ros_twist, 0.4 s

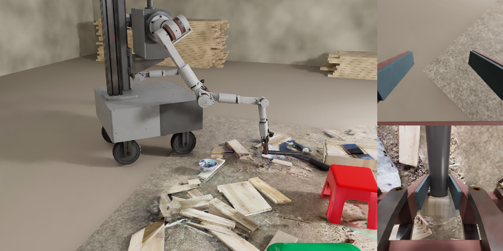R 584 -525 103, 12 -11 -99, -68 -73 0, 32. L 646 395 238, 75 1 -66, 0 -100 -2, 78. Base. Camera -606 -2114 972, 37 86 -34, 92 -39 0

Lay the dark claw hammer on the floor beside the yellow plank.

right_twist: {linear: {x: -0.050, y: -0.010, z: 0.034}, angular: {x: -0.01, y: 0.01, z: 0.14}}
right_gripper: {position: 0.014}
left_twist: {linear: {x: 0.000, y: 0.000, z: 0.000}, angular: {x: 0.00, y: 0.00, z: 0.00}}
left_gripper: {position: 0.078}
cmd_vel: {linear: {x: 0.000, y: 0.000}, angular: {z: 0.000}}
